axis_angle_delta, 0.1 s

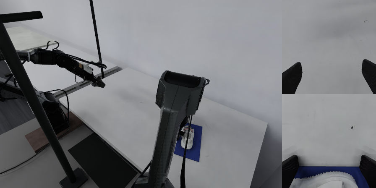R 349 -181 12, -2 8 -100, 95 32 0, 88. L 241 261 152, 64 -8 -76, -13 -99 0, 88. Camera -138 -383 569, 61 54 -57, 66 -75 0

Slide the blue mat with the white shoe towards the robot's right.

right position: 1.5 -3.7 -0.7; rotation: -0.13 0.06 -0.99 10.7; gripper: 8.8
left position: 0.0 0.0 0.0; gripper: 8.8
